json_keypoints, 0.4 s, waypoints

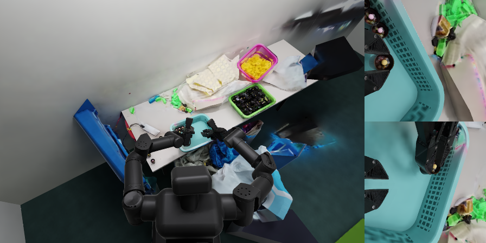R 590 -136 71, 45 50 -74, 74 -67 0, 17. L 625 -26 75, 71 -14 -69, -20 -98 0, 27. Camera -103 25 1388, 51 0 -86, 1 -100 0
{"right": {"points": [536.6, -196.1, 159.7, 576.8, -123.6, 71.0, 604.0, -148.0, 70.9]}, "left": {"points": [540.8, -9.2, 157.8, 620.8, -49.3, 74.6, 630.0, -3.6, 74.5]}}

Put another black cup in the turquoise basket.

{"right": {"points": [536.6, -196.3, 159.5, 576.8, -123.7, 70.9, 604.0, -148.1, 70.8]}, "left": {"points": [541.9, -9.4, 139.7, 622.7, -45.2, 56.5, 630.1, -9.7, 56.4]}}
